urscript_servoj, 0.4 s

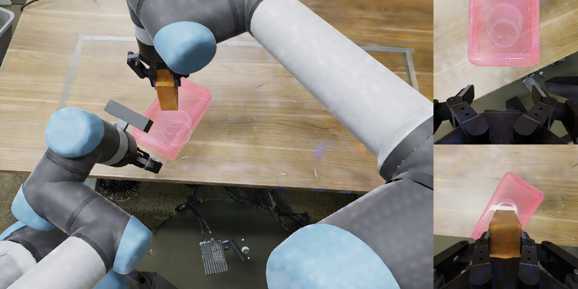R joints -149 -76 89 -103 -90 27, 434 167 257, 0 0 -100, 7 -100 0, 35. L joints -211 -125 153 -136 -89 -4, 306 229 141, 27 -14 -95, -44 -90 0, 85. Camera -11 48 896, 42 0 -91, 4 -100 2
servoj([-2.6019, -1.3211, 1.5519, -1.8027, -1.5701, 0.4662]) # right
rq_move(151) # right
servoj([-3.6811, -2.1767, 2.6726, -2.3776, -1.5479, -0.0771]) # left
rq_move(0) # left

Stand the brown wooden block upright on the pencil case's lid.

servoj([-2.6056, -1.3181, 1.5774, -1.8318, -1.5707, 0.4624]) # right
rq_move(255) # right
